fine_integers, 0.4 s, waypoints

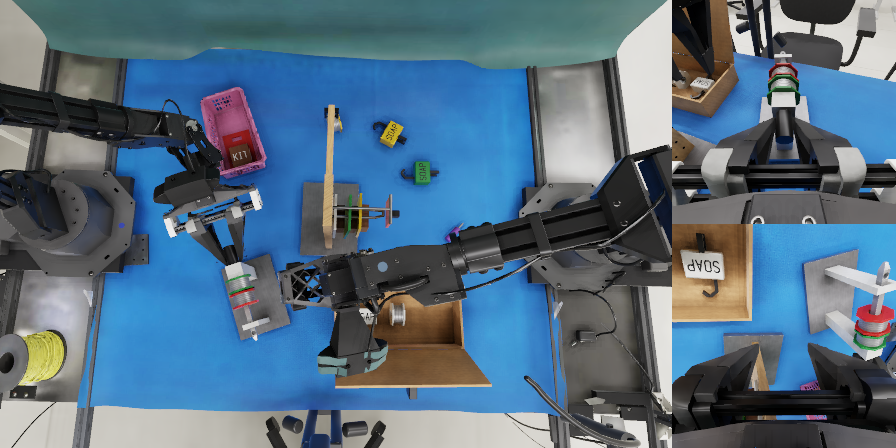R -106 6 129, -1 28 -96, -17 94 28, 54. L -63 155 113, -88 -31 -36, -33 94 -1, 18. Camera -132 -15 771, 19 0 -98, 2 -100 1
-10554,600,12886,-2606,30806,4482,5406,-6326,15529,11338,3227,-19162,2328,1763

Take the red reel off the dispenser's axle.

-12934,9751,15609,-5165,30747,7946,5444,-6323,15514,11342,3238,-19151,2342,1430
